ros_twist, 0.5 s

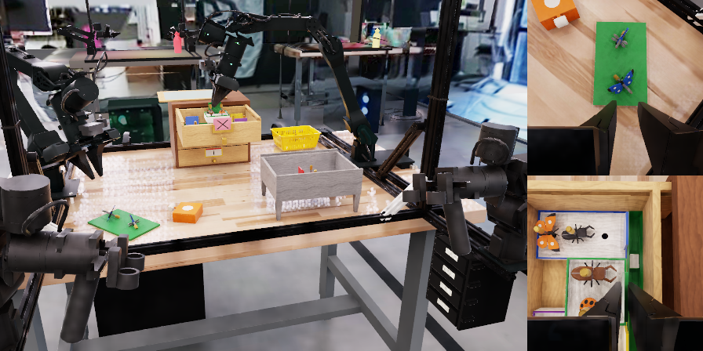R 84 -5 215, 1 40 -92, 100 -2 0, 3. L -157 327 113, -35 -30 -89, -65 76 0, 18. Camera -1255 228 503, 90 -26 -36, -27 -96 0

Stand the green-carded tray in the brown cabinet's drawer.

right_twist: {linear: {x: 0.002, y: 0.001, z: -0.010}, angular: {x: 0.00, y: 0.00, z: 0.00}}
right_gripper: {position: 0.000}
left_twist: {linear: {x: 0.000, y: 0.000, z: 0.000}, angular: {x: 0.00, y: 0.00, z: 0.00}}
left_gripper: {position: 0.018}
